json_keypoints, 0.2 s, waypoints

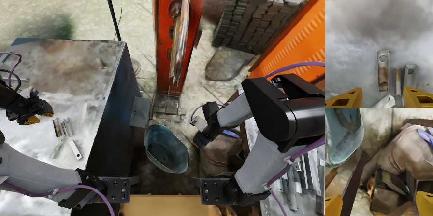R 220 -198 -124, 0 1 -100, 65 -76 0, 73. L 250 479 70, -2 -1 -100, 52 -86 0, 40. Camera 57 5 560, 43 1 -90, 1 -100 -1
{"right": {"points": [219.8, -198.8, -4.0, 189.5, -162.6, -123.8, 250.2, -233.5, -124.2]}, "left": {"points": [251.7, 480.9, 190.0, 265.0, 453.8, 70.1, 234.2, 504.7, 69.9]}}

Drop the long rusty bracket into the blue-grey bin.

{"right": {"points": [218.0, -200.3, -3.2, 188.1, -163.7, -123.2, 248.8, -235.7, -123.3]}, "left": {"points": [250.8, 481.0, 189.5, 265.3, 455.4, 69.4, 235.0, 506.2, 69.5]}}
